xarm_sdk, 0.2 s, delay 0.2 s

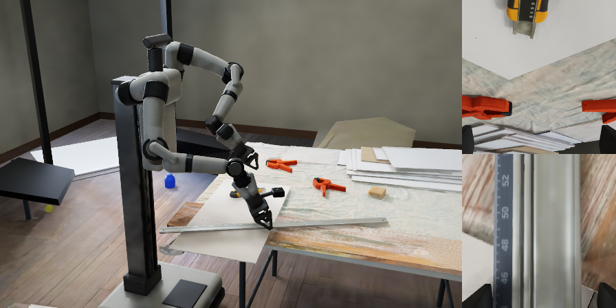R 537 -212 27, 43 22 -88, 46 -89 1, 55. L 387 44 142, 34 48 -81, -81 58 0, 67. Camera 925 -1648 836, -33 88 -34, 94 35 0
right.set_servo_cartesian([536.7, -211.6, 26.7, 179.3, -28.8, 27.8])
right.set_gripper_position(521)
left.set_servo_cartesian([387.3, 44.5, 141.6, 179.8, 36.2, -125.7])
left.set_gripper_position(629)

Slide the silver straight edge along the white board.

right.set_servo_cartesian([536.7, -209.1, 26.9, 179.7, -29.0, 28.0])
right.set_gripper_position(0)
left.set_servo_cartesian([387.3, 44.4, 141.7, 179.8, 36.2, -125.8])
left.set_gripper_position(640)
